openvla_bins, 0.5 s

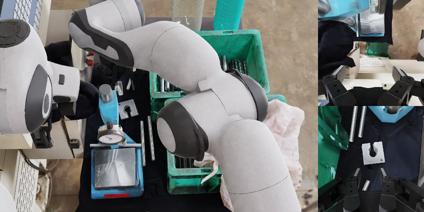R -98 -60 1359, 13 78 61, -98 20 -3, 36. L -235 41 1026, 0 48 88, 1 88 -48, 85. Camera 1222, 0 -47 -88

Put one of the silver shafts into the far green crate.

129 119 143 140 138 138 107 128 128 128 128 128 128 255
